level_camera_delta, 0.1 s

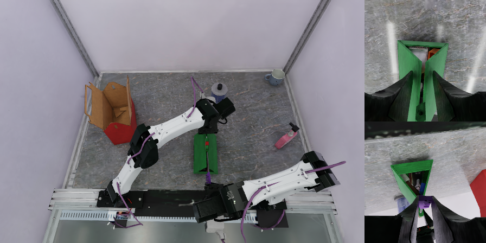R 74 829 181, -22 92 31, -97 -23 -1, 17. L 80 850 434, 0 90 43, 100 -1 2, 29. Camera 970, -3 87 50, 100 4 0

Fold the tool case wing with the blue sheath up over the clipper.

R499499501500500501494 L496503497498500502496
